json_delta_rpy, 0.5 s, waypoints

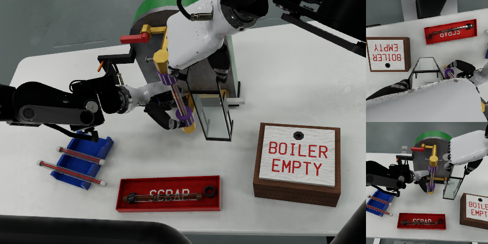R 375 -98 279, -10 2 -99, 10 100 1, 52, tips -42 116 190, -42 183 204, -49 122 152, -69 128 142, -89 134 133. L 439 -14 78, -9 -69 -72, 100 -9 -4, 36, tips 37 93 198, 40 163 210, 44 111 154, 66 116 149, 87 119 142. Camera 6 -209 714, 53 25 -81, 13 -97 -22

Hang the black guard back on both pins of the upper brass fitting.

{"right": {"position": {"x": -6.7, "y": 6.6, "z": 0.7}, "rotation": {"roll": 0.0, "pitch": 0.0, "yaw": 1.7}, "grip": 0.38, "index": {"index_x": 0.2, "index_y": 0.7, "index_z": -0.1}, "middle": {"middle_x": 0.1, "middle_y": 0.0, "middle_z": -0.1}}, "left": {"position": {"x": 0.0, "y": 0.2, "z": 0.0}, "rotation": {"roll": 0.0, "pitch": 0.0, "yaw": -2.9}, "grip": 0.20}}
